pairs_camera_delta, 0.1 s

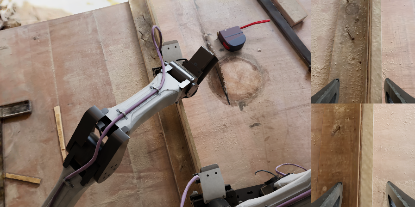R 128 228 815, -14 -17 98, 96 -25 9, 49. L 32 -94 945, -23 -28 93, 96 -23 17, 50. Camera 895, 0 -39 -92

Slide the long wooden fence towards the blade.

R: position x=+4 y=+1 z=-9 rotation rx=-3.4 ry=+1.3 rz=+0.9 grip=+1 | L: position x=+16 y=+6 z=-17 rotation rx=-2.7 ry=+4.2 rz=+0.3 grip=+1
